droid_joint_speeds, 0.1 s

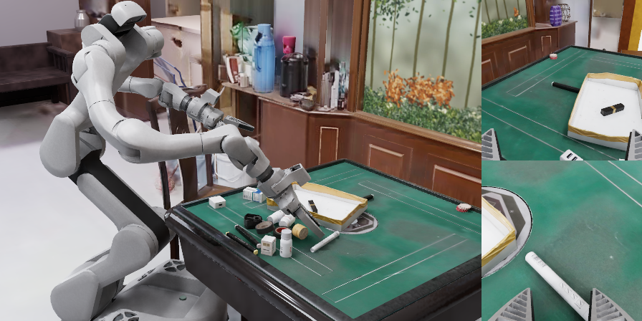R joints -5 -38 -52 -85 68 -50 -16, 703 -103 50, 60 28 -75, 42 -91 0, 54. L joints 128 -3 -9 -163 -5 17 -6, 336 263 205, 93 0 -37, -1 -100 -2, 119. Camera 1032 -1661 847, -33 88 -34, 94 35 0

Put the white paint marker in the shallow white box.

[0.12, 0.27, -0.18, 0.52, -0.22, 0.22, 0.24, 0.54, 0.00, 0.00, 0.00, 0.00, 0.00, 0.00, 0.00, 0.01]
